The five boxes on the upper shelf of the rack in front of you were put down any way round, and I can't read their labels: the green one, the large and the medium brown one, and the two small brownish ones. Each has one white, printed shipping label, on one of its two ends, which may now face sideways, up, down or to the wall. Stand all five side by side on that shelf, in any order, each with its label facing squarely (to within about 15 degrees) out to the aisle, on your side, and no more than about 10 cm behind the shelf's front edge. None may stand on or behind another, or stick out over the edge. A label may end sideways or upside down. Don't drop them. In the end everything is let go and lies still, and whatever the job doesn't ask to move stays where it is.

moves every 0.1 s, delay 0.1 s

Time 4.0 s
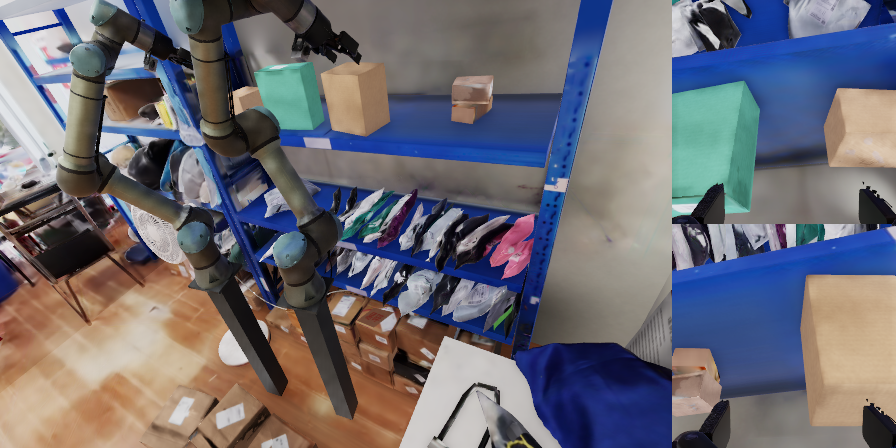C537 R500558506547573550429497570088 L372553572548570553424502565087

R491503512503502511500 L508509505490490500500
R490503513502503511500 L507509505489490500500
R490504512502502511500 L508508505489490500500
R490504512502503511500 L507508505489491500500
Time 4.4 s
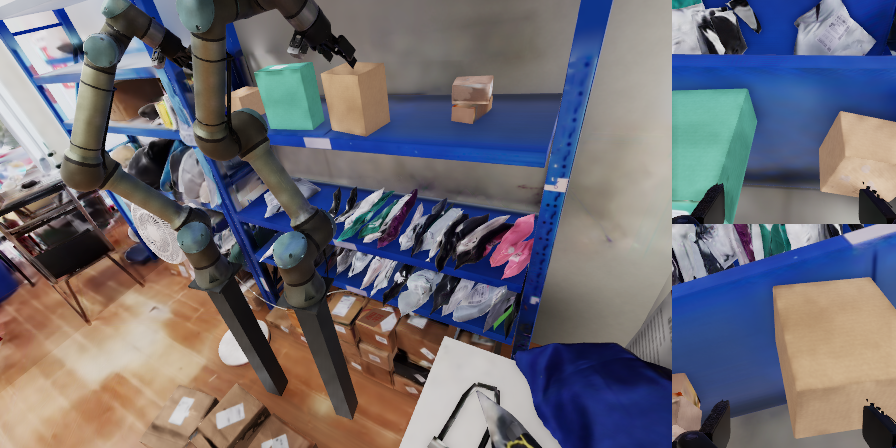C537 R496559511537577552432484572088 L374556574541577549416510554087

R491503513502503510500 L507508504490491501500
R490503513502504510500 L507509505489490501500
R494501508501502506500 L505506503493493500500
R494502508500502507500 L505506503493493500500
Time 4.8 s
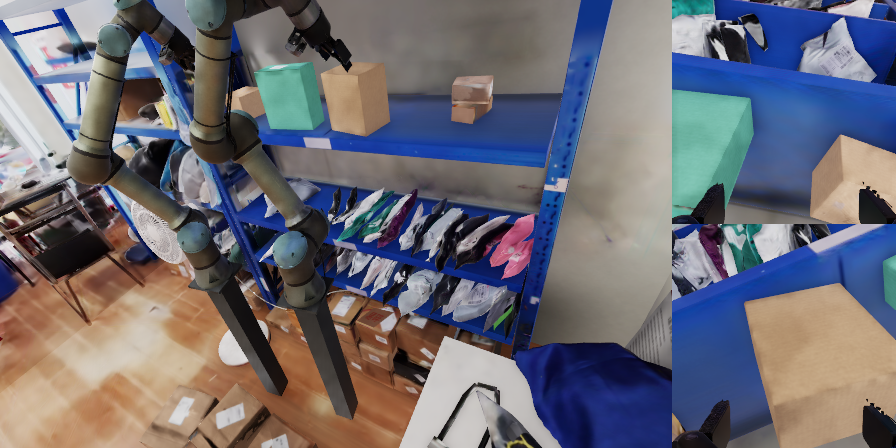C537 R493561515530579553437475574088 L377559575535583544411515543087

R493502510500503508500 L505506503492493500500
R490503513500504510500 L507508505490491500500
R494501508500503506500 L504505503493494500500
R494502508500502506492 L504505503493494500492
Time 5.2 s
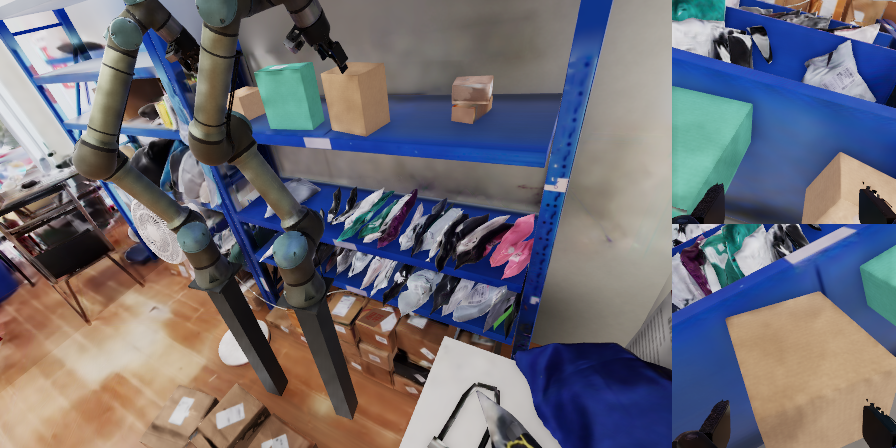C537 R490562519523582552444467576088 L379562577531587537407519532087

R493502509500503508492 L505506503492492500492
R491503513500504510493 L507509505490490500493
R494502508499503507500 L505506503493493500500
R494502509499503506495 L505505503493494500495
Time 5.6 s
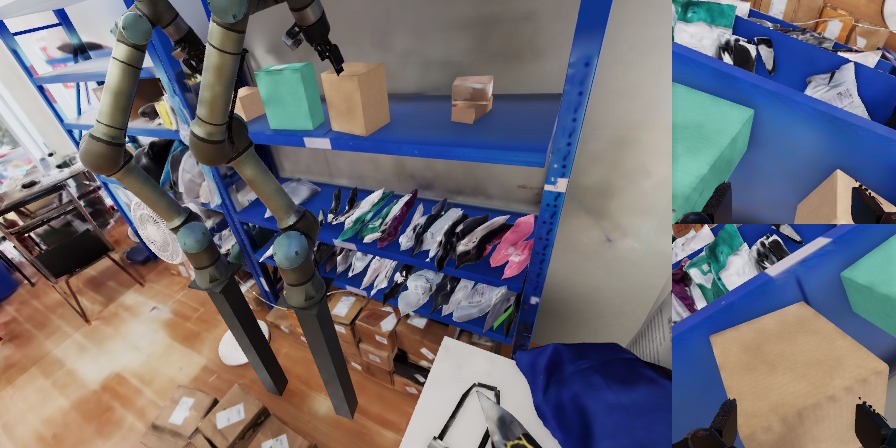C537 R487563523516584551451462578080 L381564578528591531405522520080

R493502510499504507495 L505506503492493500495
R491503514499505509495 L507508504490490500500
R494502508499503506500 L504505503493493500500
R495502508499503506495 L505505503493493500495
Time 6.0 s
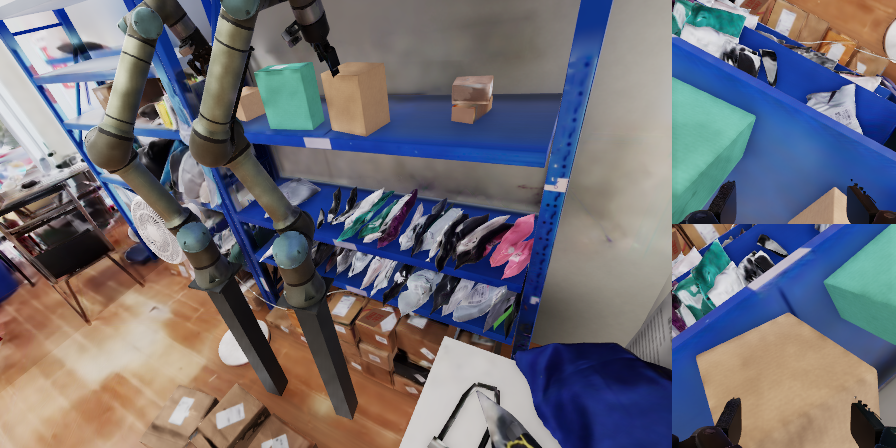C537 R484564527510586550458458581075 L384567580525594524403523509074

R494502509498504507495 L505506503492493500495
R490503513498506510495 L507508505489491500495
R493502509498504506500 L504505503493494500500
R493502509498504506495 L505505503493493500495
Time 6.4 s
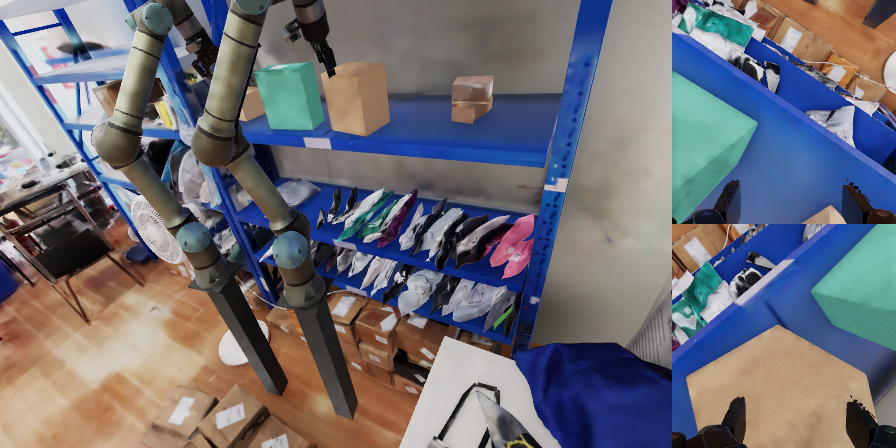C537 R482565530504588547467456584070 L386569581523596516403524497069

R493503510498504506495 L506506503492492500495
R492503513497506508495 L508507504489490500500
R494502508498504505500 L504505503493494500500
R495502509498504506495 L504505503493494500495
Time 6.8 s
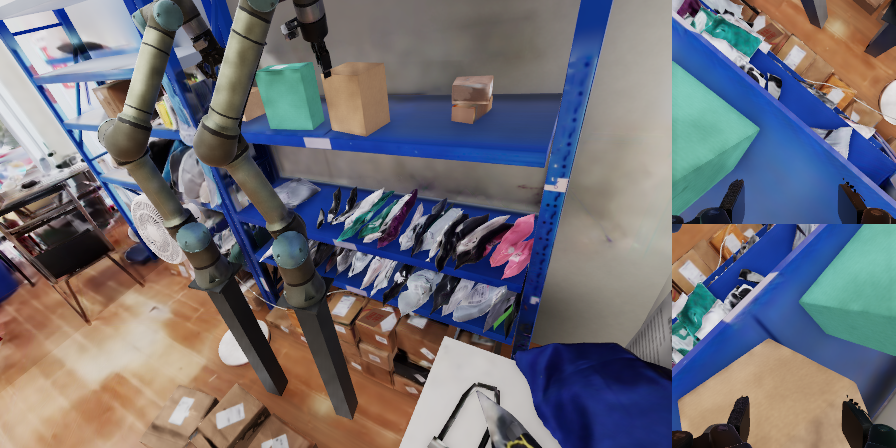C537 R479566534499589545476456587065 L388571582522597508404523485064

R494502510498504506495 L505506504492493500495
R491504513497506509495 L507507505489490500495
R493502508497504505500 L505504503493494500500
R493502508497504505494 L505505503493494500494
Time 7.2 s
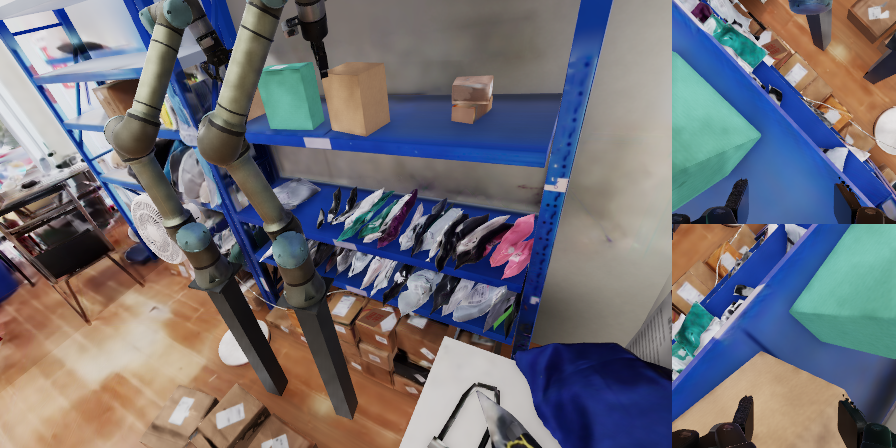C537 R477567538494590542484457589060 L390573584521598500406520474059

R493502510496505505494 L506505503492493500494
R492504513496507508494 L507507504490490501495
R494503508497504505500 L504504503493493501500
R495502507497504505495 L504504503494494500495
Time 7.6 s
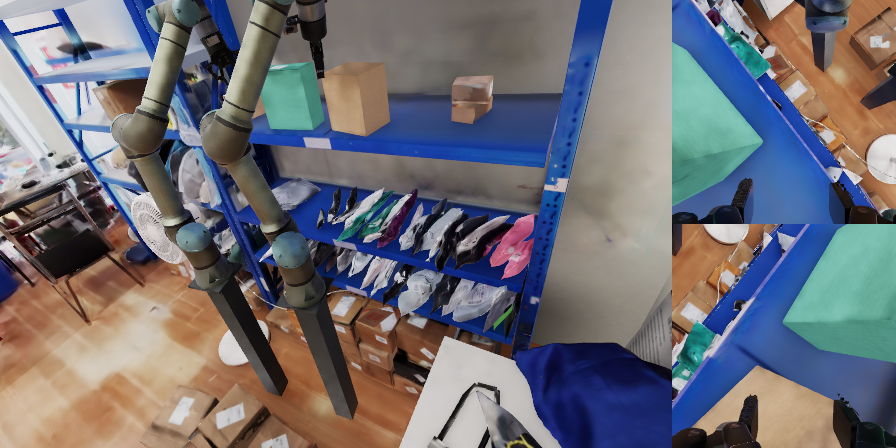C537 R475569542490592539493461592054 L392575585521598492408517464053

R494502507496504504495 L504504503493494500495
R493503510496506505495 L506505503491493500495
R494503508496505504500 L505505503492493501500
R497501505498503503500 L503503502495496500500
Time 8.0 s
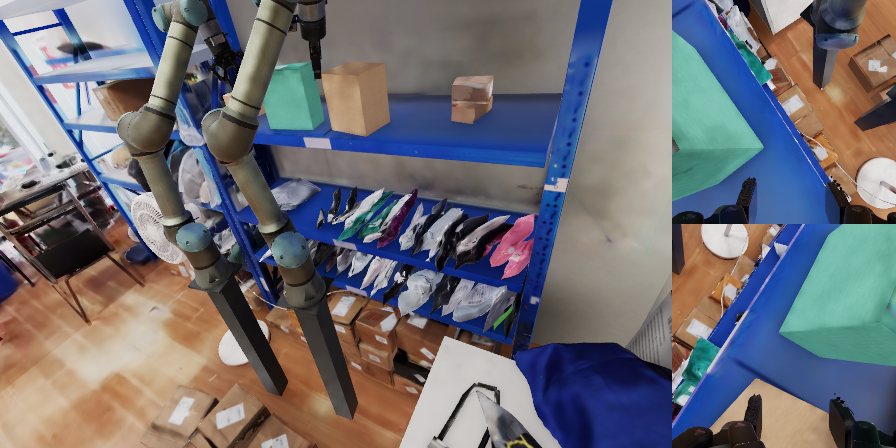C537 R473570545487593535501465594049 L394577586521597485411512455049

R497501505498502503495 L503503502496496500495
R496502505497503503495 L503503502495496500495
R495502506496504503495 L504503503494495501500
R496502505496504502500 L503503503495495500500
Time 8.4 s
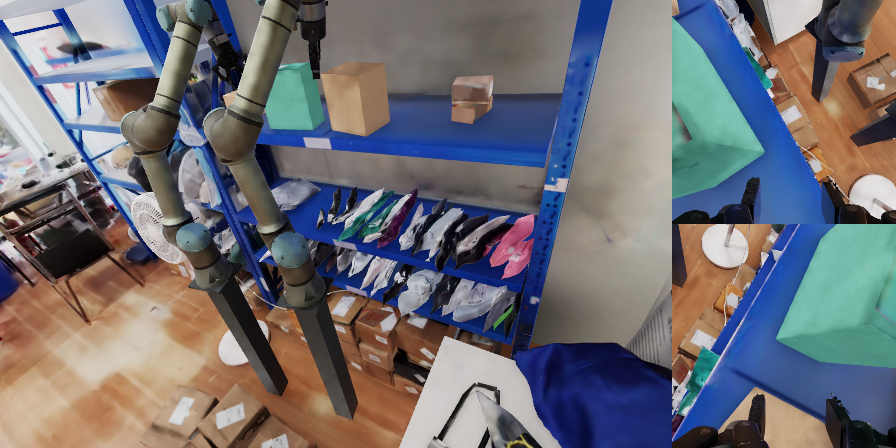C537 R472570547484593532506468595044 L395578586522595480414509450044

R496501505497503502500 L503503503496496500500
R497502505498502502500 L502503502496496500500
R497501503498502502500 L502501501496497500500
R498501503498502502500 L502502501496497500500
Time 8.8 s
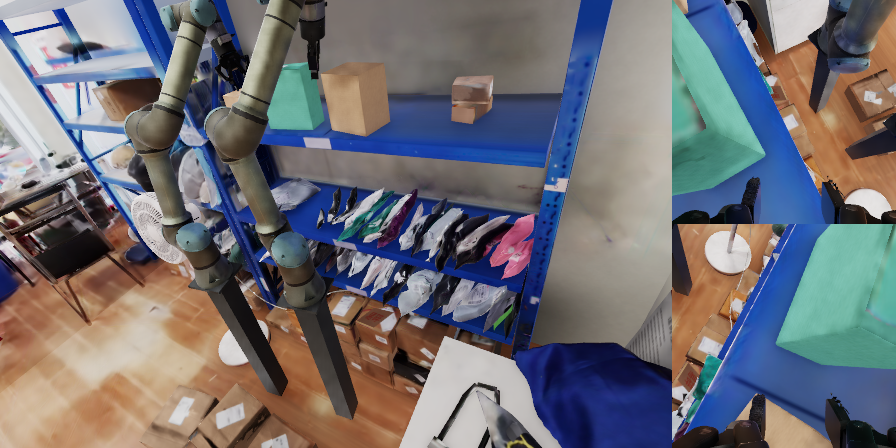C537 R471571549483594530510472595044 L397579587522594476417506445044

R498501503497502502500 L502502501497497500500
R498501503498502501500 L502502502497497500500
R498501502498502501500 L501501502497497500500
R498501502498502501500 L501501502497498500500
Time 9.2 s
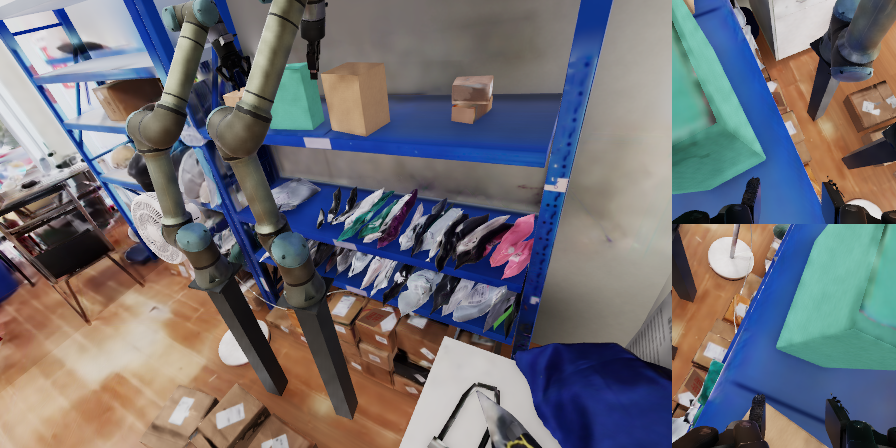C537 R470572550482594527513475596044 L397579588523593473419503442044

R499501502 L501501501498498500500
R498501502498501501500 L501501501498498500500
R498501501 L501501501498498500500
R498501502498502501500 L501501501498498500500
